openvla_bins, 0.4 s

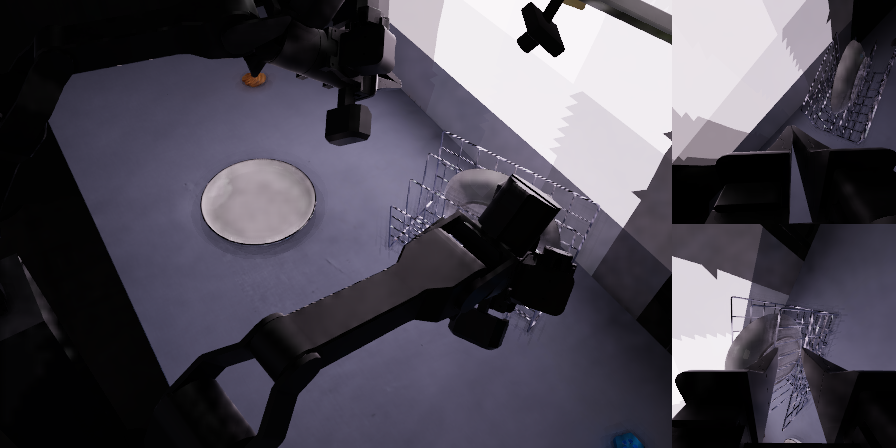R 219 47 808, 47 -1 88, -29 94 17, 26. L 73 -183 851, 76 13 64, -7 99 -13, 0. Camera 791, 0 -63 -77

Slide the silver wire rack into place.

124 137 126 134 123 152 79 128 128 128 128 128 128 0
